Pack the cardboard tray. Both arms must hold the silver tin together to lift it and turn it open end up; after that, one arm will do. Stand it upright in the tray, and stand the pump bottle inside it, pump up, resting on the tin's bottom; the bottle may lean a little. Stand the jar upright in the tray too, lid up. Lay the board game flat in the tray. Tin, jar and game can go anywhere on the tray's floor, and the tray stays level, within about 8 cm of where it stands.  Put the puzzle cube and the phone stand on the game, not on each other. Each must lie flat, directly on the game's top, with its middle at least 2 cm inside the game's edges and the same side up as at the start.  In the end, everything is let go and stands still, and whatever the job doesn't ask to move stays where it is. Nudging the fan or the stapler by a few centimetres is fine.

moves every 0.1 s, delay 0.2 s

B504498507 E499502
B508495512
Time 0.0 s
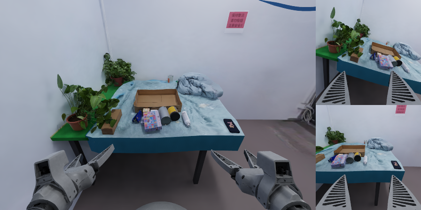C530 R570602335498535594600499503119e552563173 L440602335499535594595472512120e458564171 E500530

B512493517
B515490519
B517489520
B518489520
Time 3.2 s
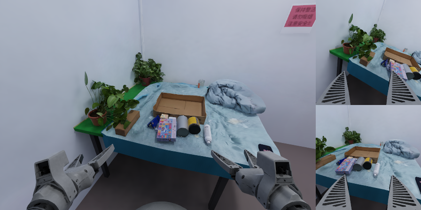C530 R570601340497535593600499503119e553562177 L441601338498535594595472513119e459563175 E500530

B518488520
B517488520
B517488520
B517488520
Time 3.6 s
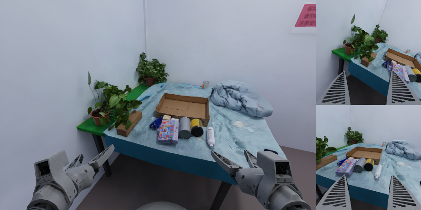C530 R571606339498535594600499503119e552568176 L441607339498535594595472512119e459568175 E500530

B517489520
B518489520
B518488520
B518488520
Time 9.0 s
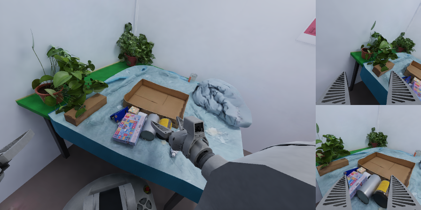C538 R525601350465533588592494539113e567561190 L404600304466535588585472544119e477561156 E476541

R490521500512491487482
R489521500512491486489
R489520501513491486484
R489519501513490487491
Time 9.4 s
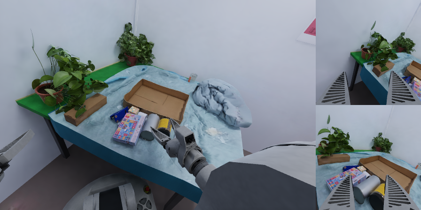C538 R523609350461527588584470546086e573563193 L404600304466535588585472544119e477561156 E476541

R490518501513490487488
R492518501513491487493
R492517501513491487492
R493517502513491487500
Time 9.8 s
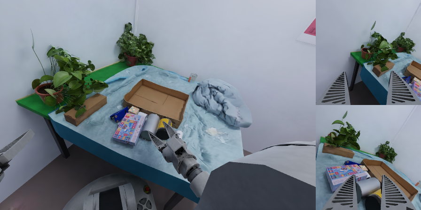C538 R519617350454520587570447549068e579569199 L404600304466535588585472544119e477561156 E476541

R493516503513490487500
R493515503514490487500
R494514502514491487500
R494514502513491487500
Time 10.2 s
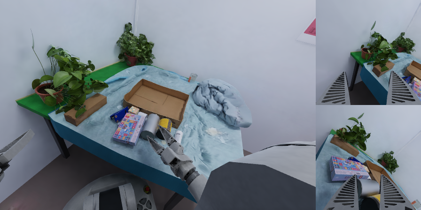C538 R517624351446514583551427545065e584575207 L404600304466535588585472544119e477561156 E476541

R494514501513490487500
R494514501513490487500
R493514501512490487500
R493513501512490486500
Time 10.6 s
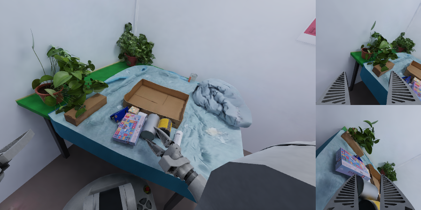C538 R515630351438510578531412535065e588579215 L404600304466535588585472544119e477561156 E476541

R493513500512490486500
R493513499511490486500
R492513499511489486500
R492513498511489486500
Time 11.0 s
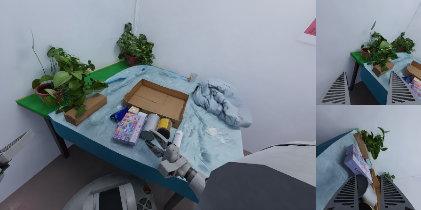C538 R512636351430511571508403523065e592582223 L404600304466535588585472544119e477561156 E476541

R495508499506493492500
R496507500505495493500
R495509498506494492500
R495509499507494491500
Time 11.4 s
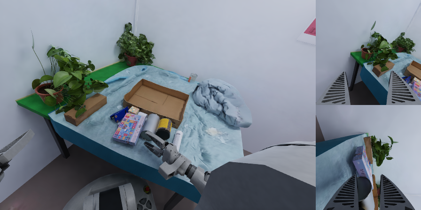C538 R510639350425514564492401512065e595583229 L404600304466535588585472544119e477561156 E476541

R497506500504496495500
R498504500503497496500
R497506498503496495500
R497506498504496495500
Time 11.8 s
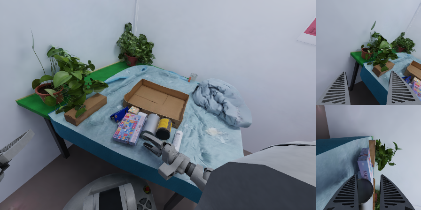C538 R508642350422517560482402505065e597583232 L404600304466535588585472544119e477561156 E476541

R497506499504496495500
R497506499504496494500
R498504499503497496500
R499502499
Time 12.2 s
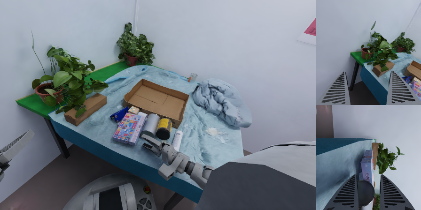C538 R507644350420520557475403498065e598583234 L404600304466535588585472544119e477561156 E476541

hold
R500502499
R500502499
hold
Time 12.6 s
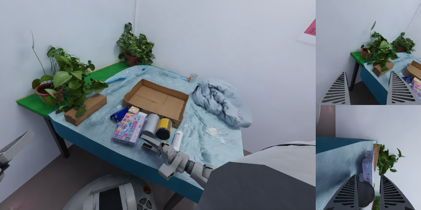C538 R507644350420520556474404497065e598583235 L404600304466535588585472544119e477561156 E476541

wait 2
R492501505500500499500
R483503510499500498500
R478502515
R477501517
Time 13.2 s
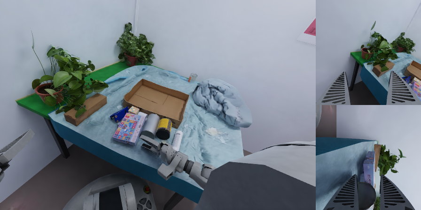C538 R504646351420522556472404498065e597584236 L404600304466535588585472544119e477561156 E476541

R481502516
R484502514
R488502512
R490502510
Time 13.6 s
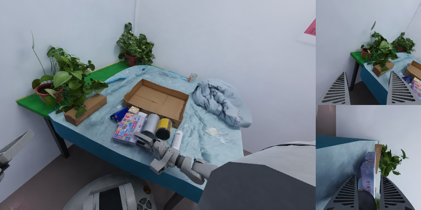C538 R495647357420522556472404498065e593589241 L404600304466535588585472544119e477561156 E476541

R493502507
R495501505
R498500502500500500492
R499500501500500500492
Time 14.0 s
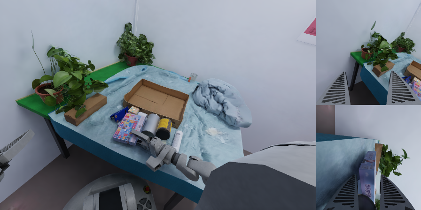C538 R493648359420522556472404498065e591590243 L404600304466535588585472544119e477561156 E476541

R500501500500500500484
R500501500500500500484
R500500500500500500484
R500500500500500500484
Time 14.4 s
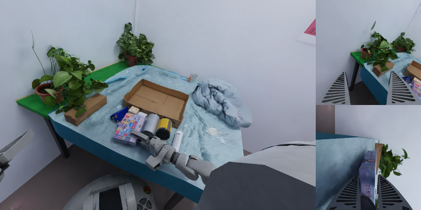C538 R493648359420522556472404498041e590591243 L404600304466535588585472544119e477561156 E476541

R500500500500500500484
R500500500500500500484
R500500500500500500484
R500500500500500500492
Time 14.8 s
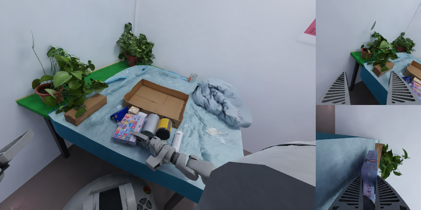C538 R493648359420522556472404498033e590591243 L404600304466535588585472544119e477561156 E476541

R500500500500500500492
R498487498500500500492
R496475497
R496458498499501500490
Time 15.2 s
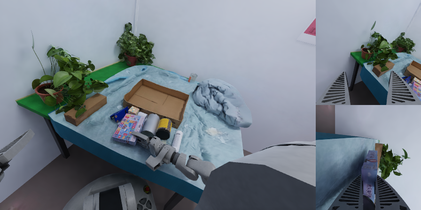C538 R492647359420522556471404498033e591590242 L404600304466535588585472544119e477561156 E476541

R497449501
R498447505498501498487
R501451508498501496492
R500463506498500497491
